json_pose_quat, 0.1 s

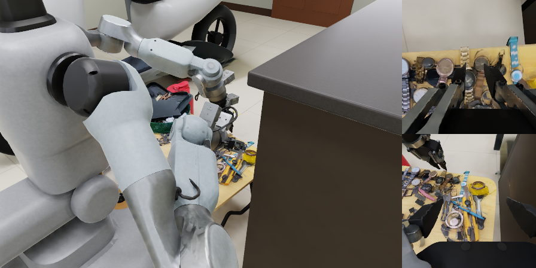R 423 -214 157, 81 12 -58, 13 -99 -2, 92. L 611 -72 51, 34 -8 -94, -16 -99 3, 27. Camera -276 -670 752, 63 53 -56, 64 -77 0
{"right": {"position": [0.423, -0.214, 0.157], "rotation": [0.039, -0.886, -0.053, -0.459], "gripper": 0.092}, "left": {"position": [0.611, -0.072, 0.051], "rotation": [0.027, 0.981, -0.079, 0.175], "gripper": 0.027}}

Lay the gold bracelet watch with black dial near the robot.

{"left": {"position": [0.614, -0.066, 0.049], "rotation": [0.017, 0.983, -0.062, 0.169]}}
